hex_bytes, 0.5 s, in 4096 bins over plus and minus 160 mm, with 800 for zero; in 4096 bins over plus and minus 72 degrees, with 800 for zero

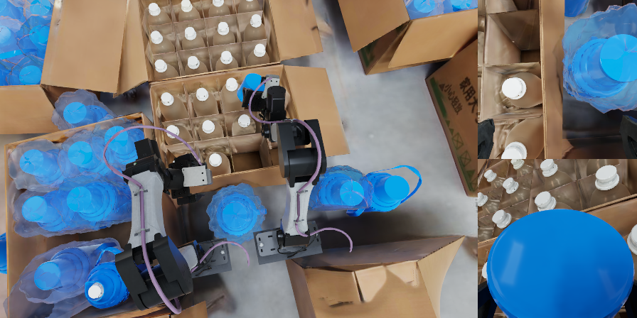R 63 924 467, -32 51 80, 91 39 12, 88. L -124 835 126, 54 84 11, 15 3 -99, 89. Camera 1397, 0 97 22, 100 0 0

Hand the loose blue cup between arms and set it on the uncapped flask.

6994BA58CA0C7CB56C7917804C360A8458B67A5000
